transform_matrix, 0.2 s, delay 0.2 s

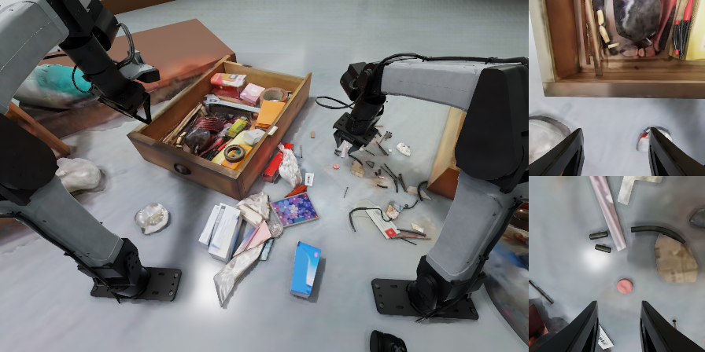R 386 -205 79, 13 5 -99, -61 -78 -12, 34. L 341 348 228, 20 1 -98, -39 -91 -9, 52. Camera -86 -7 557, 60 7 -80, 6 -100 -4
right matrix: 0.778 -0.614 0.135 0.386 -0.624 -0.780 0.047 -0.205 0.076 -0.121 -0.990 0.079; gripper: 0.034
left matrix: 0.898 -0.393 0.196 0.341 -0.403 -0.915 0.015 0.348 0.174 -0.092 -0.980 0.228; gripper: 0.052

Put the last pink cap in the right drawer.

right matrix: 0.763 -0.642 0.078 0.382 -0.646 -0.763 0.026 -0.191 0.043 -0.070 -0.997 0.054; gripper: 0.035
left matrix: 0.899 -0.392 0.196 0.341 -0.402 -0.916 0.015 0.348 0.173 -0.092 -0.981 0.228
